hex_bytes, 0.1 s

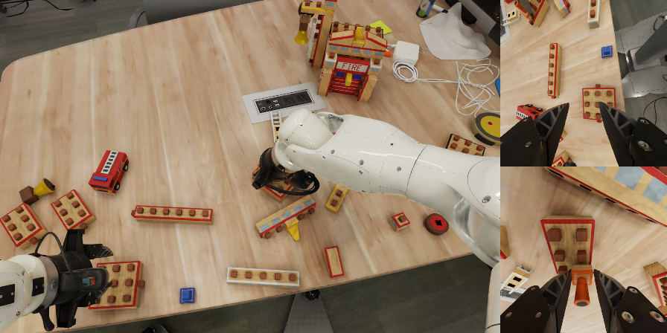R 29 686 394, -30 93 24, -64 -1 -77, 31. L -273 600 134, 18 93 31, 1 31 -95, 48. Camera 744, 0 86 51, 100 0 0

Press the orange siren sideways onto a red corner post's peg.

805800805800800800FFF800800800800800800743
